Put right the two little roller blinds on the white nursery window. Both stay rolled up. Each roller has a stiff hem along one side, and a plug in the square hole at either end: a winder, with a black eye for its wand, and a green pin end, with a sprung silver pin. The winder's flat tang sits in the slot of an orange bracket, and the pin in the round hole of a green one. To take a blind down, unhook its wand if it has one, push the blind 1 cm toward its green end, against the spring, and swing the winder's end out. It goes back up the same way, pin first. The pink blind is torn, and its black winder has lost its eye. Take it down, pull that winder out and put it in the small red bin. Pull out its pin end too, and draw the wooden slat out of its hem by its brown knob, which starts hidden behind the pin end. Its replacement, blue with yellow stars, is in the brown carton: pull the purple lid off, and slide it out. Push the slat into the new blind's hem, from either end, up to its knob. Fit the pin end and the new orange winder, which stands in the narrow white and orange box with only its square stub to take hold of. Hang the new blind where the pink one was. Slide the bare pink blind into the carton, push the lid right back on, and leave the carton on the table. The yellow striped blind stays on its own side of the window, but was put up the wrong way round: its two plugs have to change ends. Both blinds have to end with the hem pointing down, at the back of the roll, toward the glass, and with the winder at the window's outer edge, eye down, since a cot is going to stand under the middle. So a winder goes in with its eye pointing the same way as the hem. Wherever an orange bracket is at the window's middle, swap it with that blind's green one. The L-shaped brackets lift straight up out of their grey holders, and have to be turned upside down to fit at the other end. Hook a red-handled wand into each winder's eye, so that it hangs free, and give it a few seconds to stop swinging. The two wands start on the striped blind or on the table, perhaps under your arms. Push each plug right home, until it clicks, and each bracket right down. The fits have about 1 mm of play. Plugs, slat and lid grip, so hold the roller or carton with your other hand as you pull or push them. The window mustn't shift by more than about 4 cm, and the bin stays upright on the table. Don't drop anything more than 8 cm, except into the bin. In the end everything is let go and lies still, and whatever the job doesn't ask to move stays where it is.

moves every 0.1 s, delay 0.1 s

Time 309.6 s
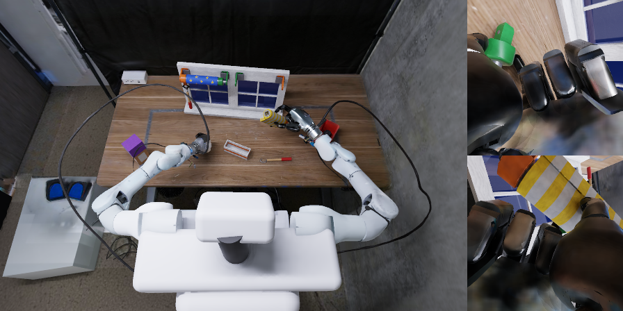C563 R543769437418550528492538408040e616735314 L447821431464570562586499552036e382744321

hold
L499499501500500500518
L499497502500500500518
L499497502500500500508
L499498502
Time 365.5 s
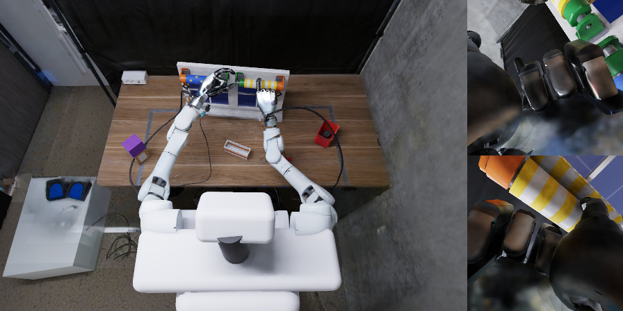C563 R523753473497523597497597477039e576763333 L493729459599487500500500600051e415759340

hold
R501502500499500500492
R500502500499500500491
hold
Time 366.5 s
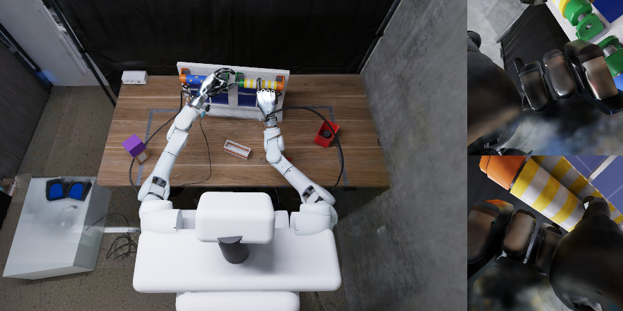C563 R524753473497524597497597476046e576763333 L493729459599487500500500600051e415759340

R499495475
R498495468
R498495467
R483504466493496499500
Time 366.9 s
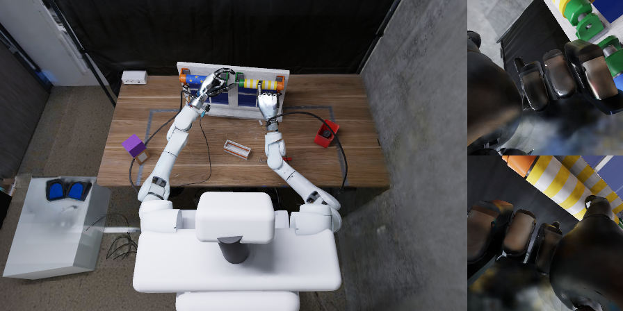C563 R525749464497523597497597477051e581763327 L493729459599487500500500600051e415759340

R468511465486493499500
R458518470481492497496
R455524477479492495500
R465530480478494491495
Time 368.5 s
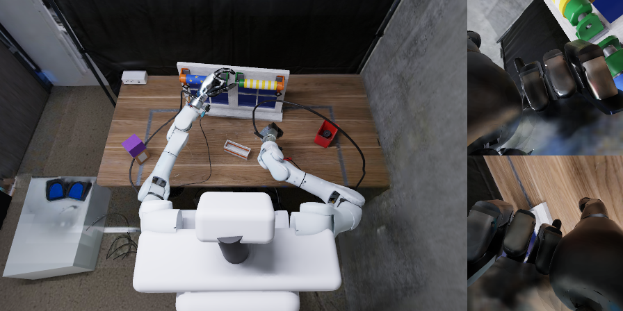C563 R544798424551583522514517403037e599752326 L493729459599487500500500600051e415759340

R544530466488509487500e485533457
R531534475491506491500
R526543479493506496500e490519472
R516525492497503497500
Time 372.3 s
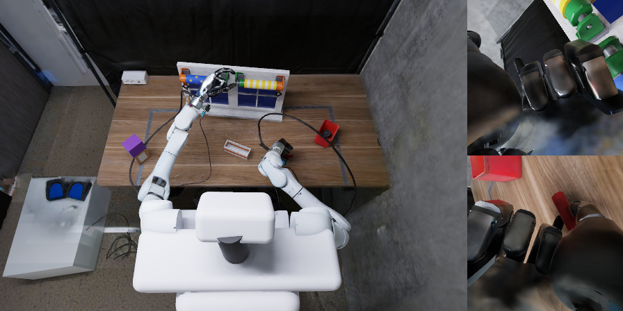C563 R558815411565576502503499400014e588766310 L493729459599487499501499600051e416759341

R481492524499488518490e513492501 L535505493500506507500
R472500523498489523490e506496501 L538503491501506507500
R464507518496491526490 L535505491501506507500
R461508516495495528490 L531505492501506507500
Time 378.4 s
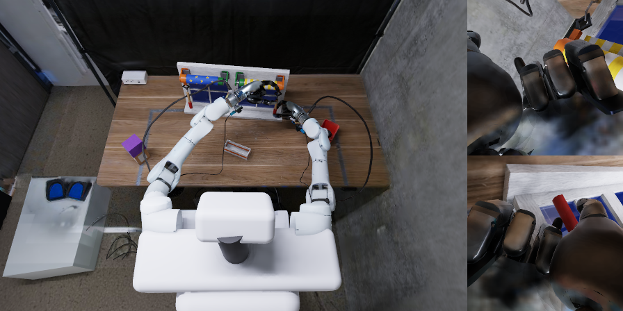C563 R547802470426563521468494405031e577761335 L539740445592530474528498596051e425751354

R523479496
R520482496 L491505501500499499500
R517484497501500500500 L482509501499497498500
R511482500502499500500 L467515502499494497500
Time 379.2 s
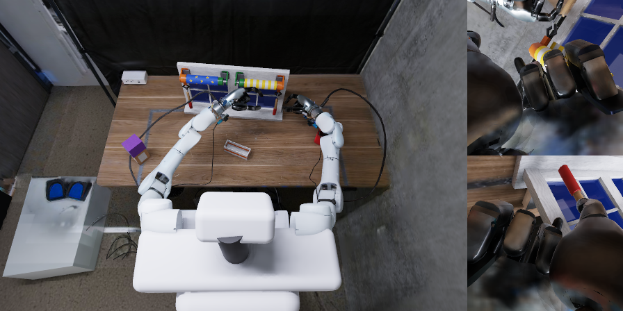C563 R558786469425563521470497405031e584758334 L520750445595526484517498598051e415757342

R509482505502499500500 L449518488501492496500
R515488503500500500500 L450516484501493497500
R521493502498501501500 L452514482501494498500
R526496501498503501500 L459509481501495499500
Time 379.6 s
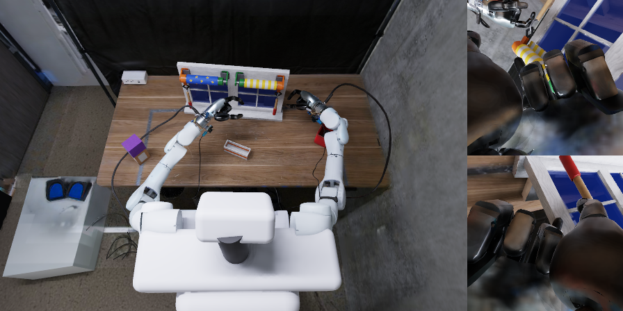C563 R562781470425563521471497404031e586756336 L499759440597522494507497600051e405760329

R527498500498504500500 L464507481501496499500
R517499499499503500500 L480501489
R506500499 L493498497
L500495500
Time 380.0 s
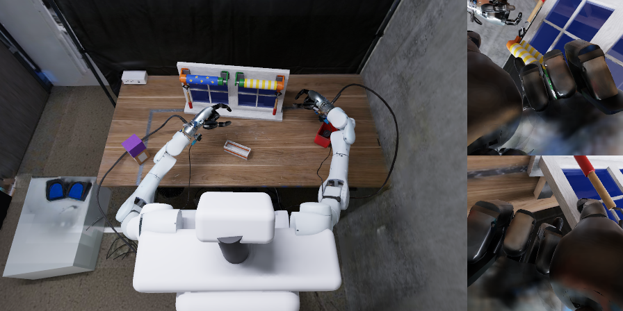C563 R570780470426564522468496405031e588754336 L488763434598522498502497600051e398760319

L500496500
L500496500
L500496500
L500497500
hold
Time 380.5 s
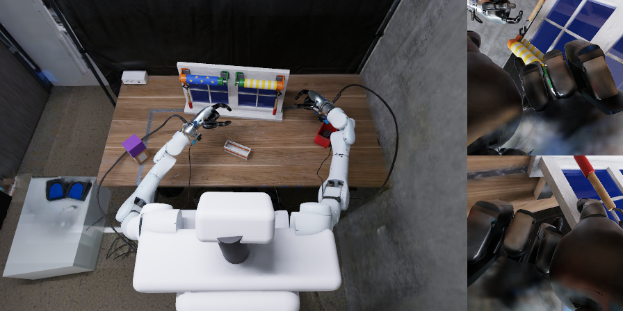C563 R570780470426563522468496405031e588755336 L488762434598521499502496600051e398760319

hold
hold
hold
hold
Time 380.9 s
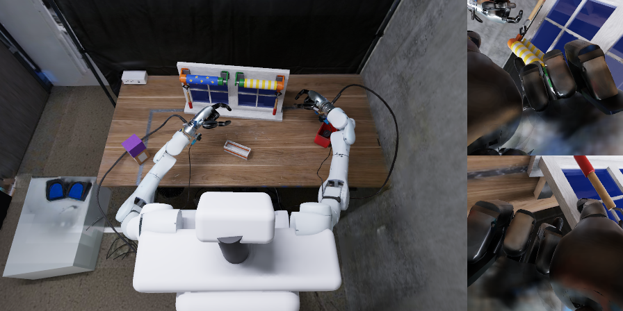C563 R570780470426563522468496405031e588755336 L488762434598521499502496600051e398760319

hold
hold
hold
hold
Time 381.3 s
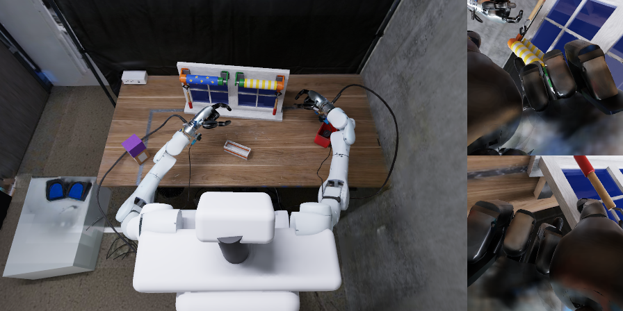C563 R570780470426563522468496405031e588755336 L488761434598521499502496600051e398760319

hold
hold
hold
hold
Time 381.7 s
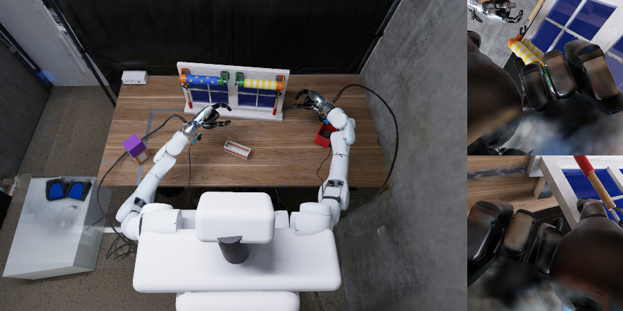C563 R570780470426563522468496405031e588755336 L488761434598521499502496600051e398760319

hold
hold
hold
hold
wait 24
done
